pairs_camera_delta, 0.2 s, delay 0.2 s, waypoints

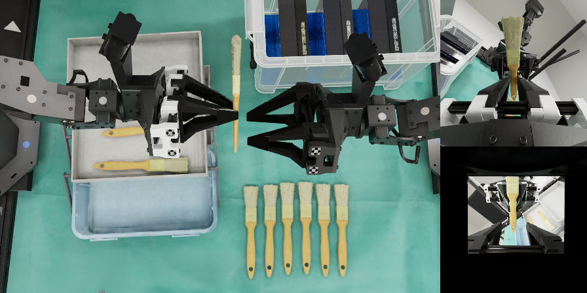R 48 -27 557, -100 1 6, 4 -62 78, 47. L 12 -49 538, 100 1 -1, -1 63 -78, 12. Camera 799, -2 -18 -98

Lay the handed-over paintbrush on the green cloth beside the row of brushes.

R: position x=-19 y=+4 z=+2 rotation rx=-0.4 ry=-1.1 rz=-0.3 grip=+1 | L: position x=-1 y=-1 z=-1 rotation rx=+0.0 ry=+0.1 rz=-0.4 grip=-12
